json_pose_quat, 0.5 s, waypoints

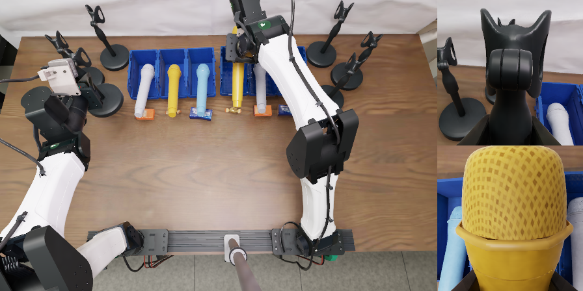R 529 -59 194, 51 13 -85, 2 -99 -14, 36. L 416 352 249, 95 11 -28, 12 -99 0, 25. Camera 57 -4 791, 30 1 -95, 0 -100 -1
{"right": {"position": [0.529, -0.059, 0.194], "rotation": [0.070, -0.962, 0.006, -0.265], "gripper": 0.036}, "left": {"position": [0.416, 0.352, 0.249], "rotation": [0.035, -0.798, -0.050, -0.600], "gripper": 0.025}}

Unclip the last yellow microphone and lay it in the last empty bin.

{"right": {"position": [0.535, -0.048, 0.113], "rotation": [0.052, -0.983, 0.056, -0.165], "gripper": 0.000}, "left": {"position": [0.456, 0.395, 0.187], "rotation": [0.100, -0.777, -0.120, -0.610], "gripper": 0.000}}
